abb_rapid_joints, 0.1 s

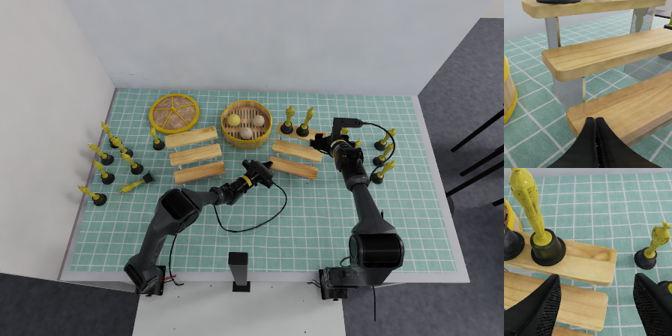R joints 0 88 -67 1 25 2, 447 -286 227, 77 -2 -64, -2 -100 0, 57. L joints -45 127 -68 -1 -39 0, 416 -96 70, 70 -67 -26, -69 -72 0, 0. Camera -89 -18 1022, 46 -1 -89, 2 -100 2
T_ROB_R: MoveAbsJ [0.3,87.9,-67.3,0.9,24.7,2.2], vmax, fine, tool0;
T_ROB_R: g_MoveTo 57.5;
T_ROB_L: MoveAbsJ [-45.4,127.4,-67.7,-0.6,-39.3,0.3], vmax, fine, tool0;
T_ROB_L: g_MoveTo 0.0;

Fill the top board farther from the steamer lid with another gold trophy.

T_ROB_R: MoveAbsJ [-3.1,84.9,-61.1,-0.2,22.7,3.2], vmax, fine, tool0;
T_ROB_R: g_MoveTo 60.2;
T_ROB_L: MoveAbsJ [-45.4,128.8,-66.7,-0.2,-37.1,0.5], vmax, fine, tool0;
